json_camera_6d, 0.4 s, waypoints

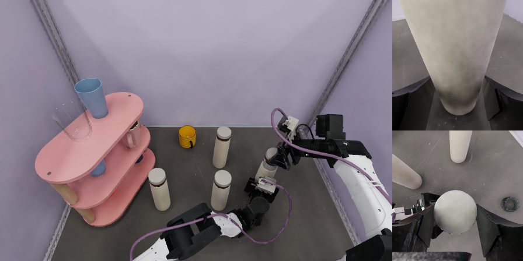R 280 84 748, -67 1 74, 59 -60 54, 59. L 279 217 887, 41 -67 62, 91 31 -27, 63. Camera 866, 2 -68 -74
{"right": {"position": [0.280, 0.084, 0.748], "rotation": [-0.453, -0.798, -0.397, 0.589, -0.602, 0.540], "gripper": 0.059}, "left": {"position": [0.279, 0.217, 0.887], "rotation": [0.010, -0.675, -0.738, 0.910, 0.312, -0.272], "gripper": 0.063}}

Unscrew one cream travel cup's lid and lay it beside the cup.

{"right": {"position": [0.274, 0.071, 0.731], "rotation": [-0.423, -0.805, -0.415, 0.545, -0.592, 0.593], "gripper": 0.045}, "left": {"position": [0.279, 0.217, 0.887], "rotation": [0.014, -0.674, -0.739, 0.910, 0.315, -0.270], "gripper": 0.045}}
